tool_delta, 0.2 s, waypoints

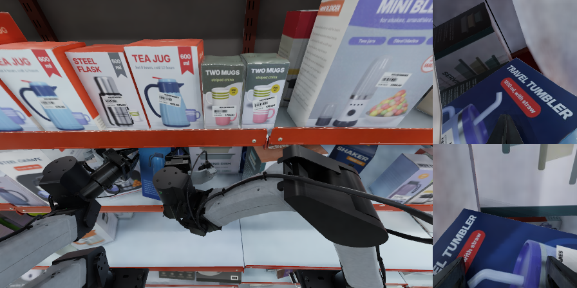R -115 354 367, -11 2 99, -1 100 -2, 61. L -249 335 377, 46 -3 89, 34 -92 -21, 0. Camera 883, 0 64 77, 100 1 0

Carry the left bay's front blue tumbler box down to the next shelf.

R478479472500479503501 L463530482490481493500
